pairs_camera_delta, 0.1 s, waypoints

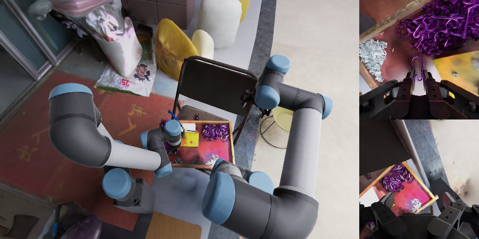R 346 -41 893, 0 53 85, 74 57 -36, 85. L -27 182 1104, 2 51 86, 50 -75 44, 14. Camera 1062, -2 -52 -86

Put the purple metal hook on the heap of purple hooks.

L: position x=-5 y=-12 z=-17 rotation rx=+0.0 ry=-0.3 rz=-0.6 grip=-14
